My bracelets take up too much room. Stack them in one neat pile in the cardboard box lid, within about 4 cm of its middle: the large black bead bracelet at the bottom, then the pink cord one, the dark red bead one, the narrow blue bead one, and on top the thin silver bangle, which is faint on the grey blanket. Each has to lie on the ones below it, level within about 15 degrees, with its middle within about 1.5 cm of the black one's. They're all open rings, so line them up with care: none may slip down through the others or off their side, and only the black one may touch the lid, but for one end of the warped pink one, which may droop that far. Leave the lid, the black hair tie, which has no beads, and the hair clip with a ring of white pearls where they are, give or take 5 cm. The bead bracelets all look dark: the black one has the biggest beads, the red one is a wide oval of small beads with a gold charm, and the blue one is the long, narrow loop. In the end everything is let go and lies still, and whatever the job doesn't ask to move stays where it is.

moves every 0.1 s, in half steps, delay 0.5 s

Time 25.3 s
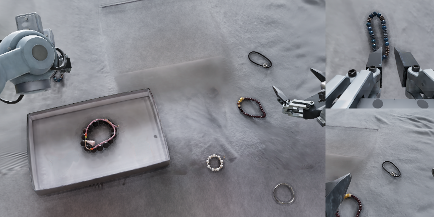C567 R582690349462542582589494545102e633671200 L442707361491591541597500523017e392601268

R501532482475484482500e495360575
R497528484475484482500e482368580
R499526488477486482500e468378581
R493520492479488483500e458390581
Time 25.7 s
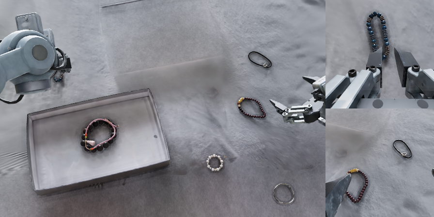C567 R580697344456560567581494558102e642643209 L442707361491591541597500523017e392601268

R491518493479488483500e449402578
R490516495483490485500e445418572
R488514499485492487500e446432564
R488514497487492489500e450446556
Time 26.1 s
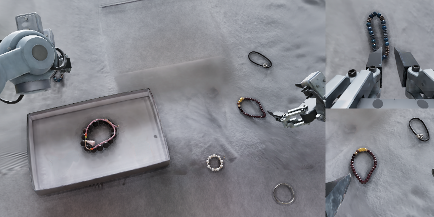C567 R578702341458576549573497569102e641615224 L442707361491591541597500523017e392601268

R488510501491494491500e455458545
R492508499493496492500e466472532
R496506498496498496500e479484520
Re493494509
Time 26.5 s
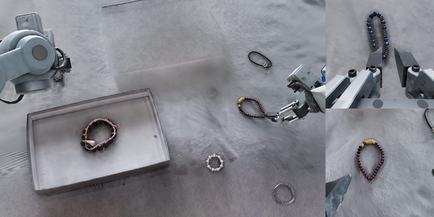C567 R575705340463586534566499575102e631596240 L442707361491591541597500523017e392601268

hold
hold
hold
hold
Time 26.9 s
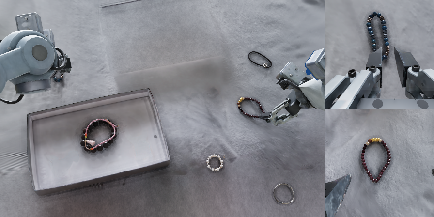C567 R573707340467590527563500577102e623588248 L442707361491591541597500523017e392601268

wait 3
R496504504500502500460
R493506509500504500460
R491508509500506500460
R491508509500506498460
R490510507500504498460e481486517
R490508505502504500471e479484516
